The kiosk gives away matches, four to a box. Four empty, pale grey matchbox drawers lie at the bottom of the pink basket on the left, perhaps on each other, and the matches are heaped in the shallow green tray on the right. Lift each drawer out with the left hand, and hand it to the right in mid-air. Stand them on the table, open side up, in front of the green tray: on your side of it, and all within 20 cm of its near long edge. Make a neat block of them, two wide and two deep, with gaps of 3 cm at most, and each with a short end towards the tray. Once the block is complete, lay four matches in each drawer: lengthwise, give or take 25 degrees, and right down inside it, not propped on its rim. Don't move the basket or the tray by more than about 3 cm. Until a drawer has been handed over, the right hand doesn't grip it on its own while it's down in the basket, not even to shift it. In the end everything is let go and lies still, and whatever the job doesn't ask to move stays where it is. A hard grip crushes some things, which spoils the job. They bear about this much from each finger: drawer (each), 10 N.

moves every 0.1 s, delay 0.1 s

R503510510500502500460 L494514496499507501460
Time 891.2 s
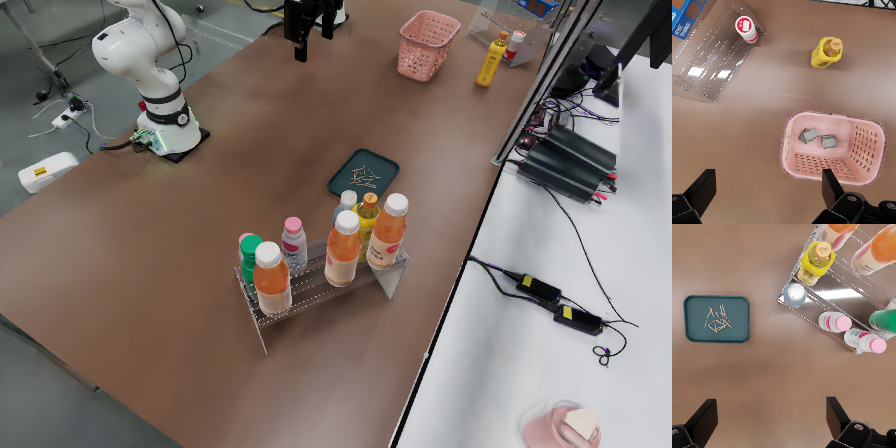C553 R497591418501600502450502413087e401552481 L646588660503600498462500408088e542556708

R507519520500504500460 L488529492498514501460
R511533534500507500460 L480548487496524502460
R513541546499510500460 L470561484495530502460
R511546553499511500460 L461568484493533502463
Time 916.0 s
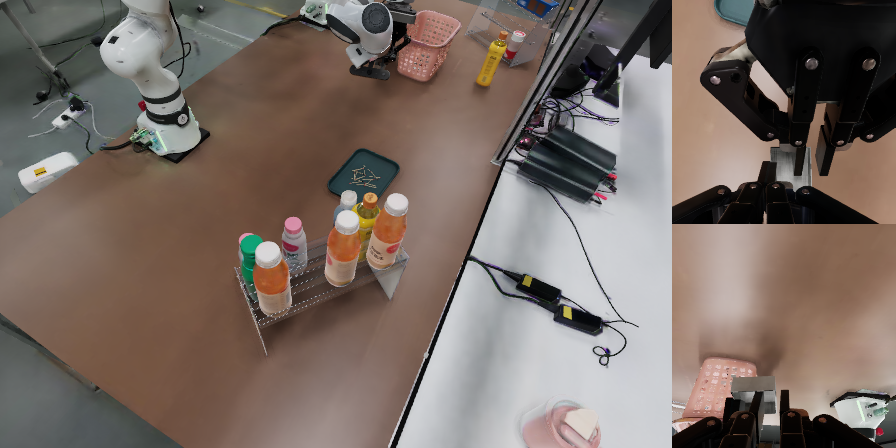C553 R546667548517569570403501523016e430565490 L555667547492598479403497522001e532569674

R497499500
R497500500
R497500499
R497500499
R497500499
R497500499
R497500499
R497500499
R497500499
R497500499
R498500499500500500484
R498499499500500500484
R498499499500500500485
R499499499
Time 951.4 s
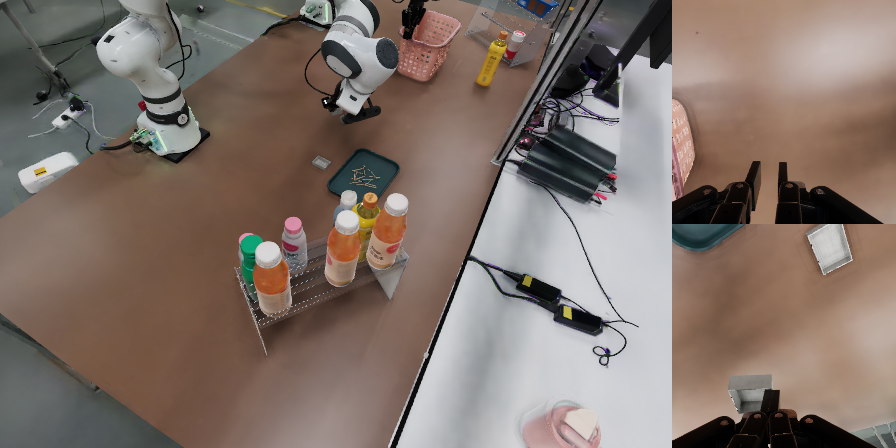C553 R506683499466580550415496447001e429566480 L578663585491598484442482420018e528556694

R457538452509467505499 L518500518513461503500
R463540455510470505499 L519501517513461502500
R475543467509477504499 L519502516512461501500
R484547476508482503499 L519502516512462500500
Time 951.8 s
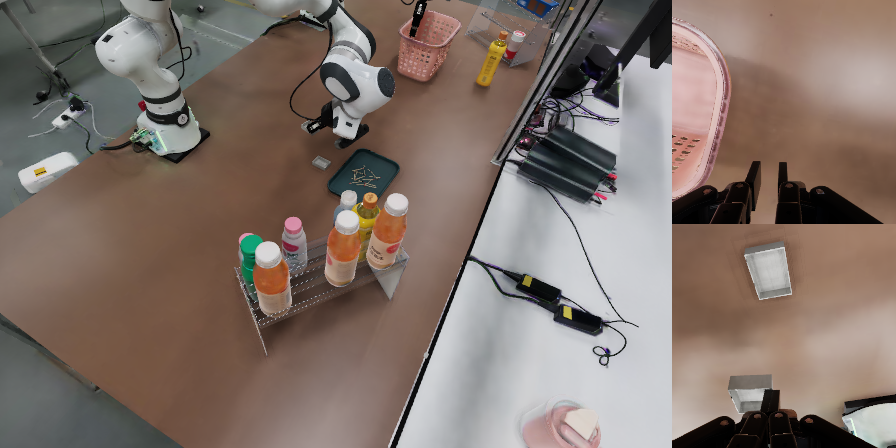C553 R491693485447574541436497423001e433570475 L583664592493600493480492402018e529556694

R493545487505488501499 L519502516512462499500
R499542493504492500499 L519502517513461498500
R503530496503494499499 L519501516513461497500
R505520497502495498499 L519501516512461496500
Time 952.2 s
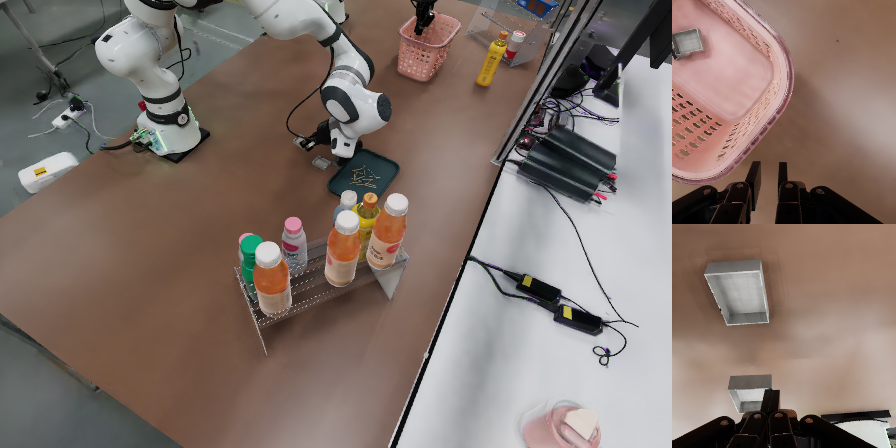C553 R486704481440570539443498418001e438577472 L589665599494600503521504402018e531557692

R506512497501496497499 L520501516512461495500
R506508497501496497499 L520501517512462495500
R505508497501496497499 L520501517512462494500
R504508497501496497499 L520501516512462493500
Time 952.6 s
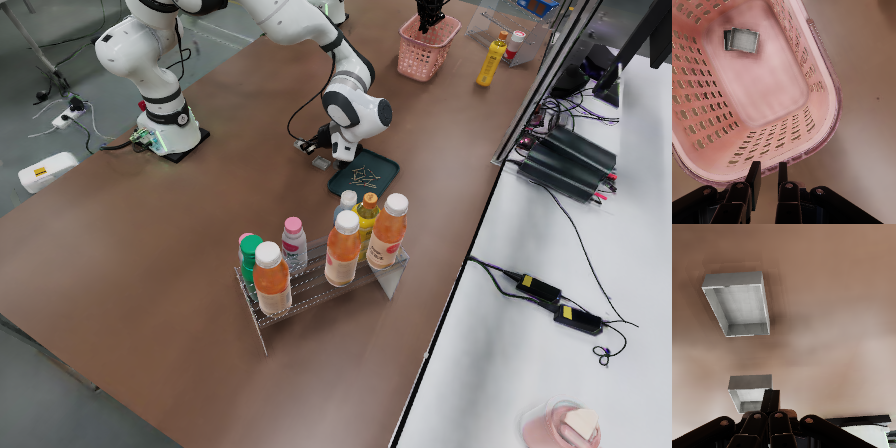C553 R487706480440570539444499417001e440579471 L595666605496599512559512420018e533559689

R503508499501497498499 L520501516512462491500
R502507500 L520501516512462490500
R501505501 L520501516511462489500
R501503501 L520501517511462489500
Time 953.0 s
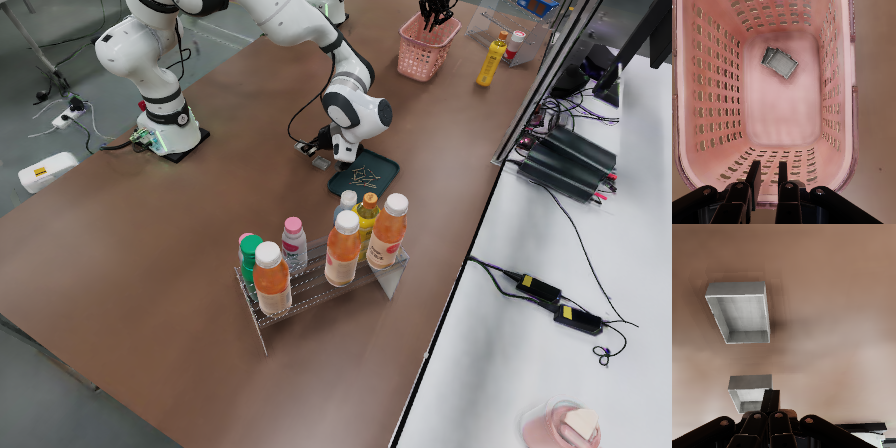C553 R487707480440571538446500416001e440579471 L601667612497598521586513451018e534561687

L520500517511463488500
L520500517512463487500
L519500515511465487500
L518500514510468487500
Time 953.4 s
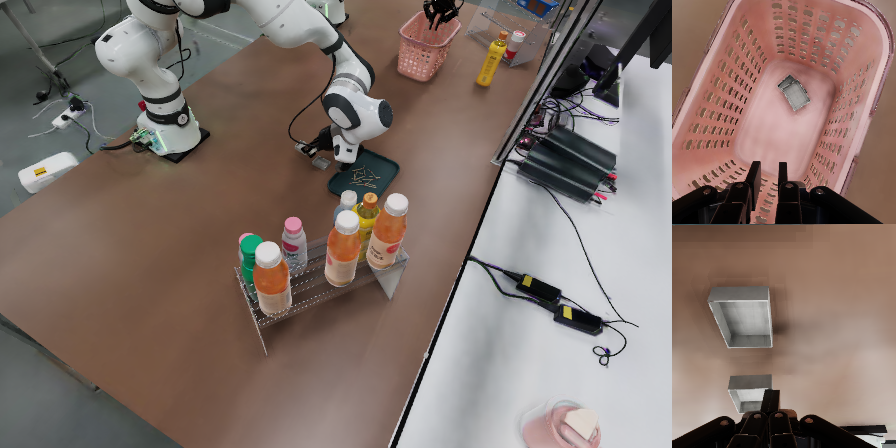C553 R488708480440571538447500415001e441580471 L607668618498595530599505490018e536563684

L515499510509475489500
L512498508507480491500
L508497505506485493500
L507497504505488494500
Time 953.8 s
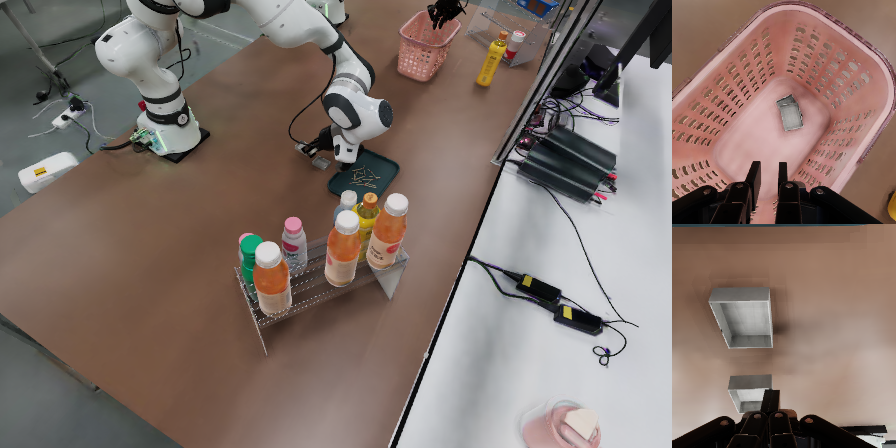C553 R488708480440571538447501415001e441580471 L611669622499593536598495517018e537566681

L504496502504493495500
L502496500503496497500e494504491
L501496499503498498500e494503491
L500496497
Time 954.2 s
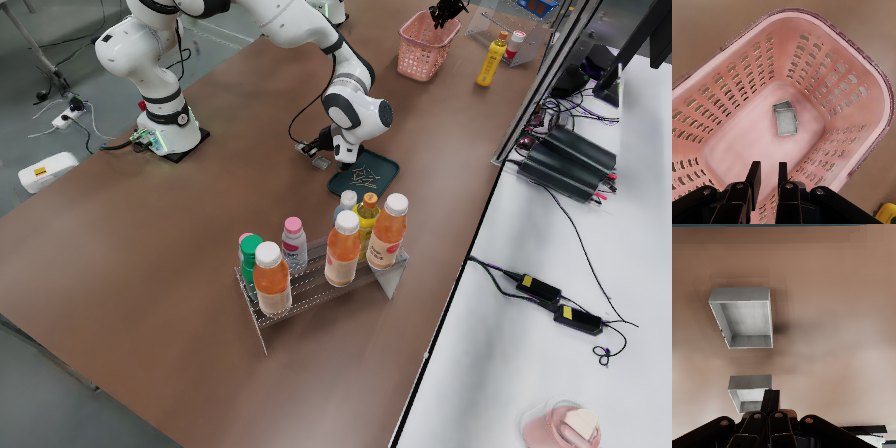C553 R488708480440571538447501415001e441580471 L613669623500592538597491524018e537566680

L497497496
L497498496
L498498496
L498499497
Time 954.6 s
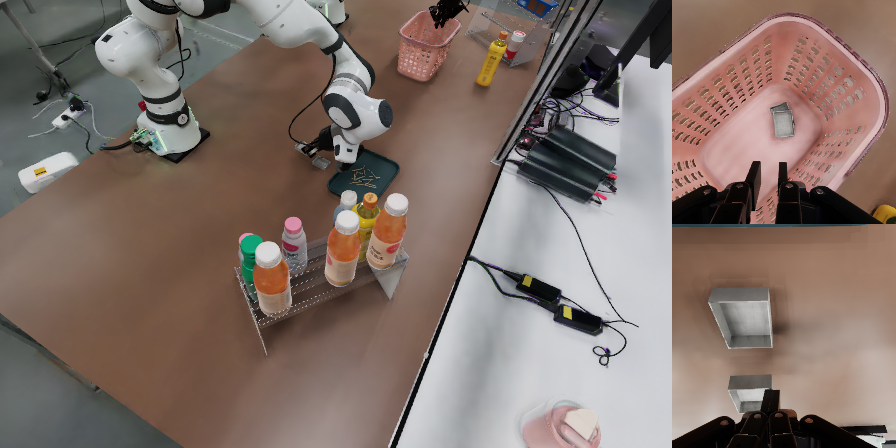C553 R488708480440571538447501415001e441580471 L613668623501592540597489524018e536567679

L498500497
L499501498
hold
hold
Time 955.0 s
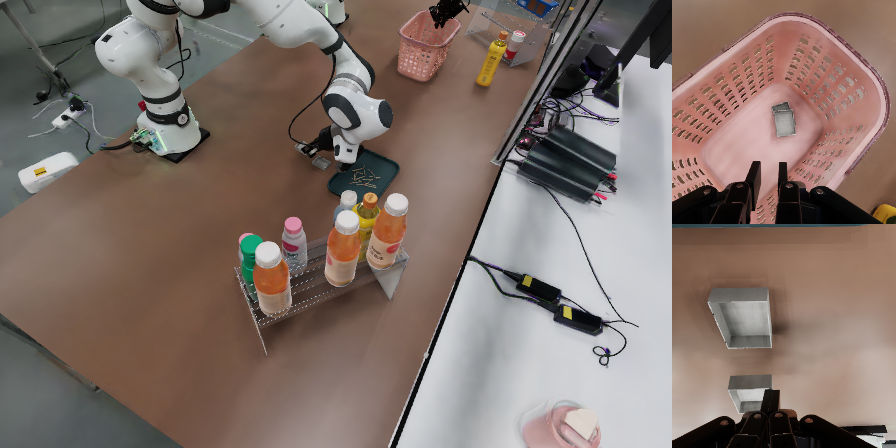C553 R488708480440571538447501415001e441580471 L613668622500592540596489524018e536567678

hold
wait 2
R500506500498500498499 L501507513493496500500
R501513499496500495499 L502515525487492499500
R502518499495500494499 L502528530487492499500
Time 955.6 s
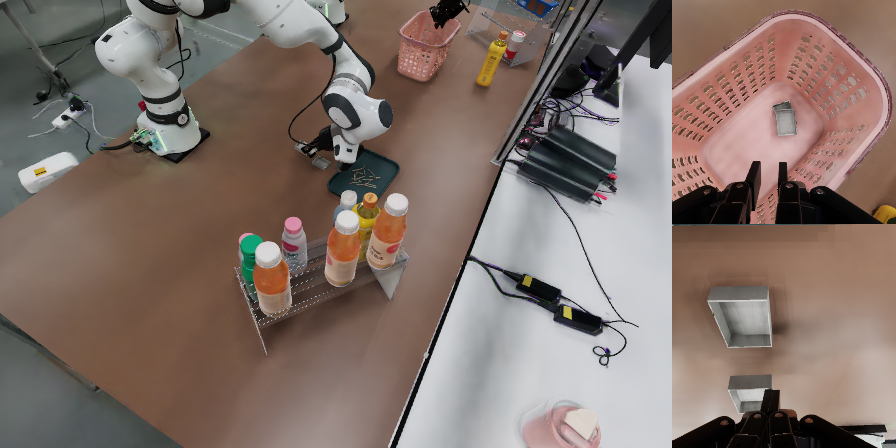C553 R488708480441571538447501415001e441580471 L614669623499592538596490527018e536567678

R501520500495500493499 L496537533489494500500
R499518500495500494499 L489539529491496500500
R499512500496500495499 L487542522494498500500
R499506500497500497499 L486543517495500500500e493497500
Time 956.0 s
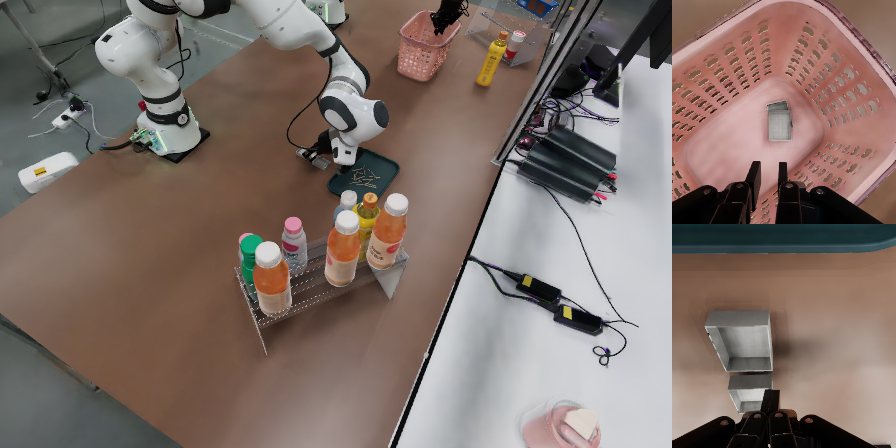C553 R488714479444575536447501415001e441580471 L616680631497595531594492534018e537565682

R499502500497500498499 L488540515496500500500e493500496
R500500500497500498499 L492530511497502499500
R500500500497500498499 L494528509498503499500
R500500500497500498499 L495525507498504500500
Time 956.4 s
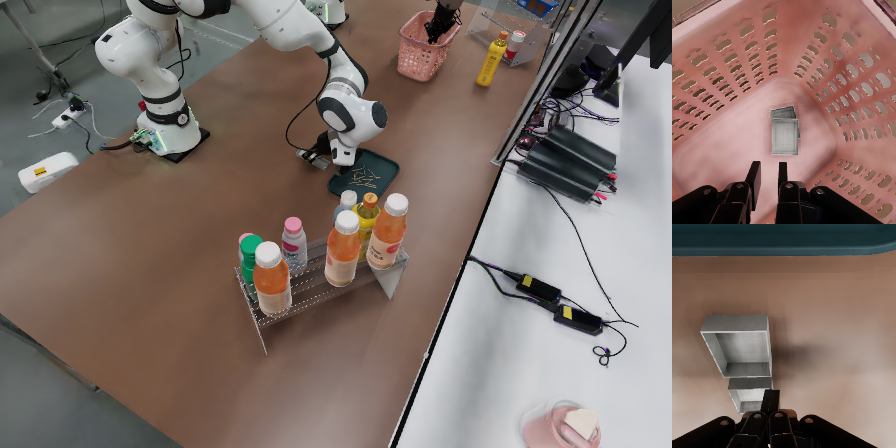C553 R488715479445576535447501415001e440580471 L614691635496596529592492537018e536566680

R499500500498501498499 L496524508498504500500
L496522508498504500500e495503492
L497519507498504500500e494503492
L497516507498504500500
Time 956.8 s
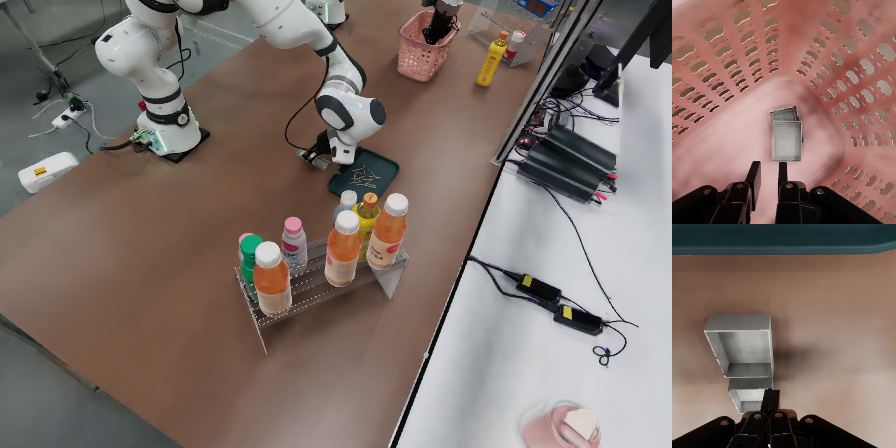C553 R488715480446577534447501415001e440578472 L614697636496596528592492538018e536567678

L496514505498504500500
L496514505498504500500
L496513506498504500500
R502500502 L496513506498504500500e494501495
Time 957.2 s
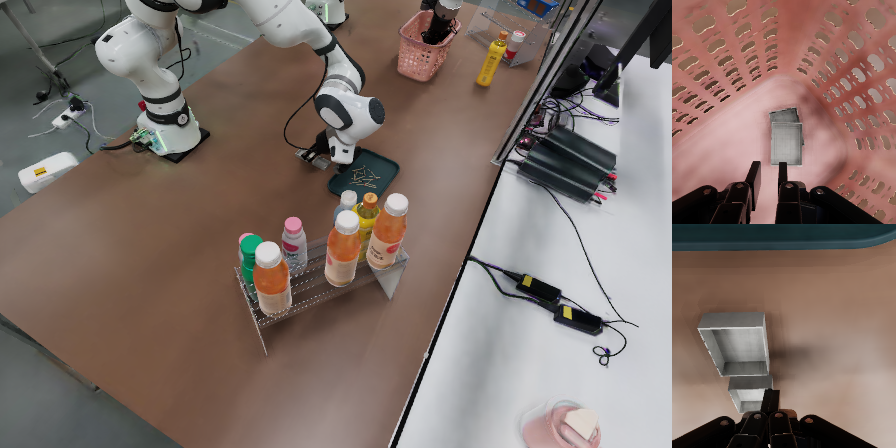C553 R488715479446577534447500415001e439578472 L614700637497596529592492537018e535569676

R502500502 L496510506498504501500e493501496
R502500502 L497508505498504500500
R502500502 L497506504498504500500
R502500501 L497505504498504500500
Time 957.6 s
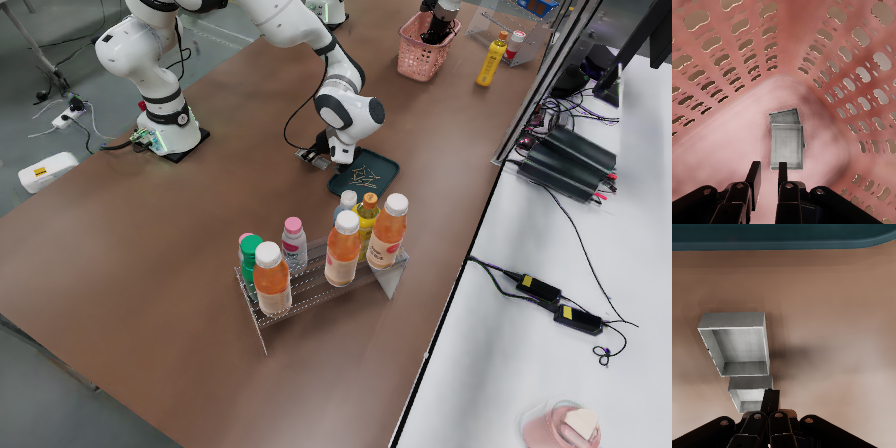C553 R488715479446577533447500415001e439578472 L614702637496596528592493537018e535570674

R502500501 L497504504498504500500
R502500501 L497504505498504500500
R502500501 L496503504499503500500
R502500501 L496501503
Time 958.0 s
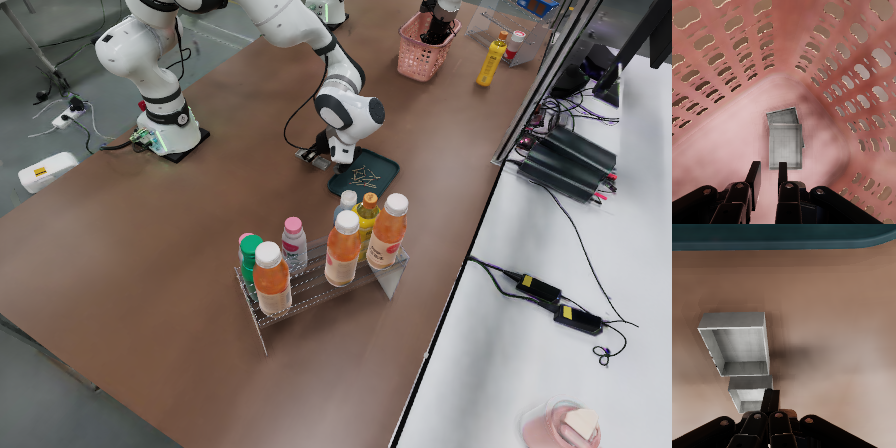C553 R488715479446577534447500415000e439578472 L614703638497596528593492535018e534570674

L496499501
L497497500
L498497500
L499496500
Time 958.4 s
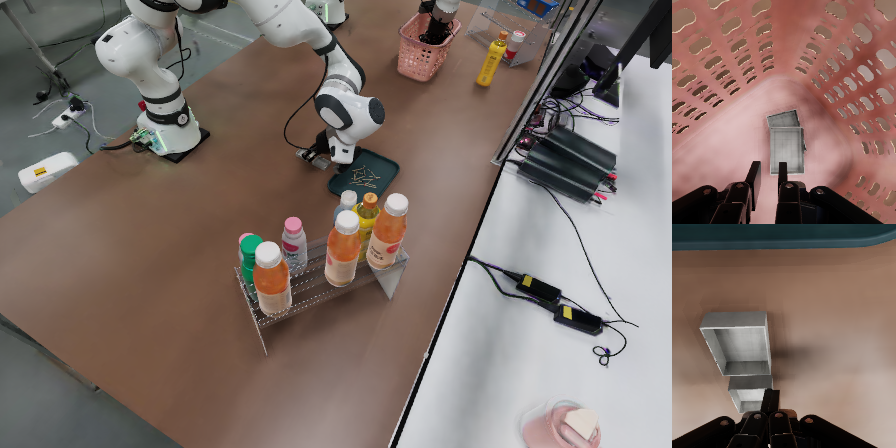C553 R488715479447577534446500416000e439578472 L613704638498596528594492534018e534570674

L499497500
L499498500
hold
hold
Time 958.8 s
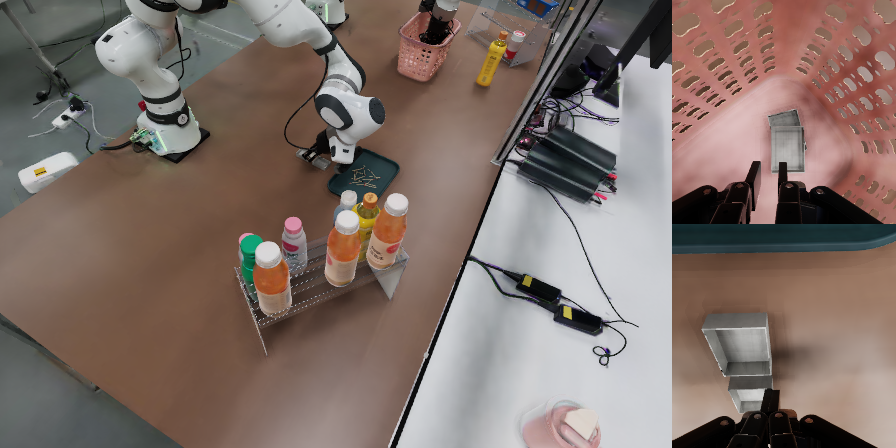C553 R488715479447578534446500416000e439578472 L613703638497596527594493534018e534569674

hold
hold
hold
R499501500500499501515 L500509502
R499501500500499501515 L500517505
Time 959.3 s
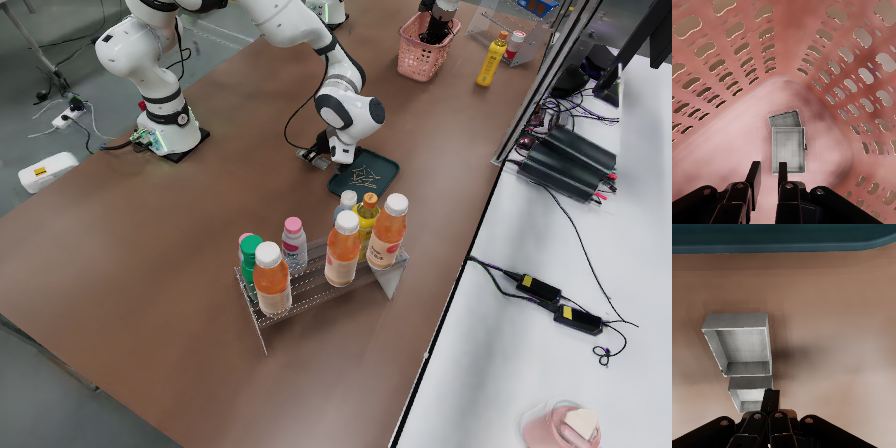C553 R488715479447578534446500416001e439578472 L613703638497596527594493534018e534569674

R504494498500499501515 L500522505
R509487495 L501525505
R514477492 L503525504
R515473491 L505524503e502516484
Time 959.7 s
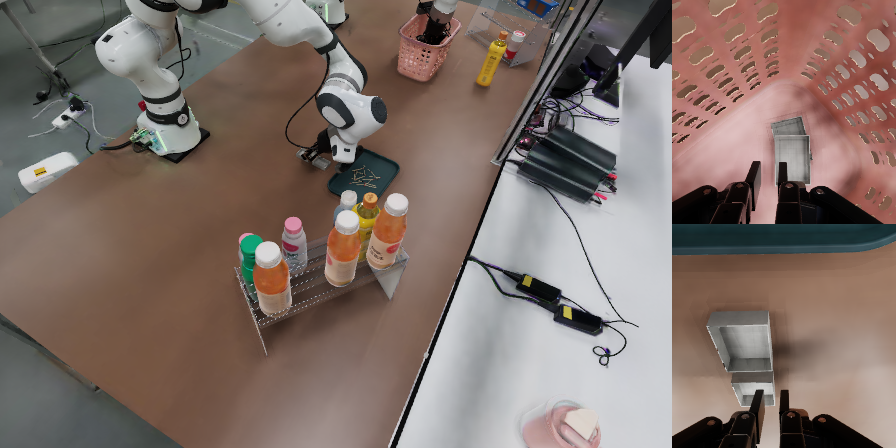C553 R489713479446577534446500416016e439578472 L611706640497596527594493534018e534570674

R511476492 L506520502e501515484
R507477493 L507515501
R502479495 L507510500
R500479496 L506507498
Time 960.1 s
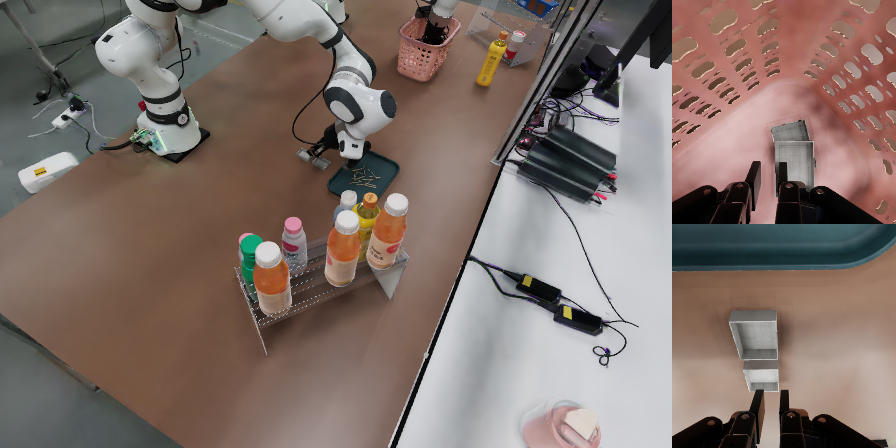C553 R494706477446577535447500415016e439578472 L611711641496596526594495535018e534572672

R499480496 L506506498
R498480496 L506505498
R498482496 L506505499
R497482497 L505503498
